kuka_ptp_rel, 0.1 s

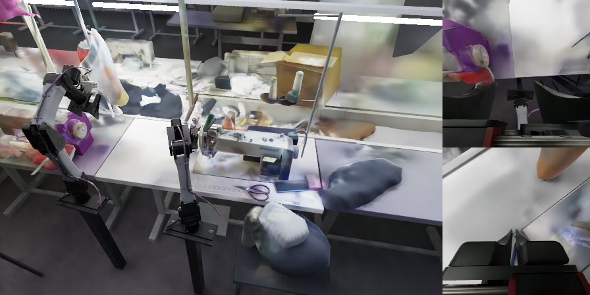R joints 28 129 89 -17 43 45, 497 -124 27, 68 -41 -61, -51 -86 0, 8. L joints 12 85 110 -87 5 9, 274 329 316, 49 1 -87, 4 -100 0, 87. Camera -550 -563 1044, 71 20 -67, 27 -96 0

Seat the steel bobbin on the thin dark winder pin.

R: PTP_REL {A1 0.43, A2 -0.54, A3 -0.70, A4 -0.01, A5 0.18, A6 0.16}
R: GRIP(19.6)
